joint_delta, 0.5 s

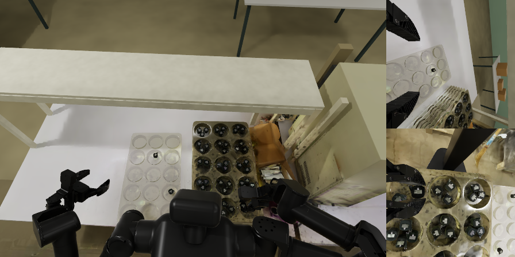R joints -60 -110 63 -162 -38 39 52, 189 -233 280, -3 34 -94, 100 7 0, 29. L joints 37 28 83 -149 35 70 -66, 262 445 389, 76 -31 -56, -37 -93 2, 105. Camera -86 7 1371, 54 2 -84, 5 -100 1

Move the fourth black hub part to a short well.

R553475505528524456485487
